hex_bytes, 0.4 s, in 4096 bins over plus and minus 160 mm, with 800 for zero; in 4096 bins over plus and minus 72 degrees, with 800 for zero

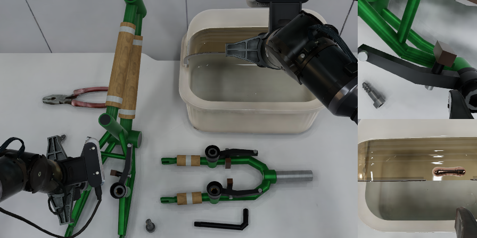R 133 533 478, 3 76 64, 100 1 -5, 12. L -254 741 327, 7 94 33, 21 31 -93, 31. Camera 852, -5 84 54, 100 5 0

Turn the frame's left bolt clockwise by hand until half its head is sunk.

800800800800800800E118067FA8047F87F77FEC89
